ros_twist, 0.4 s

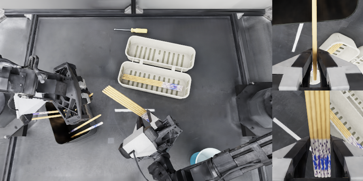R -37 -30 133, 80 27 -54, 53 -75 40, 27. L 12 133 160, 11 -30 -95, 95 32 1, 3. Camera -123 -4 691, 28 0 -96, 0 -100 0

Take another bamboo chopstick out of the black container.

right_twist: {linear: {x: 0.280, y: -0.100, z: -0.006}, angular: {x: -0.89, y: 0.98, z: 0.36}}
right_gripper: {position: 0.021}
left_twist: {linear: {x: 0.002, y: -0.002, z: 0.033}, angular: {x: -0.08, y: -0.03, z: 0.02}}
left_gripper: {position: 0.000}
